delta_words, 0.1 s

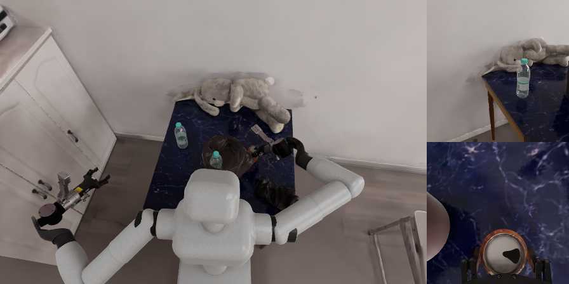R 222 1163 675, -35 84 42, 77 0 64, 70. L -541 1026 477, 48 28 83, 86 1 -50, 71. Camera 1263, -1 84 54, 100 1 0

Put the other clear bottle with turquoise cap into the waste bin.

R right 13 up 35 near 17 tipaway 0 open 1 L open 1
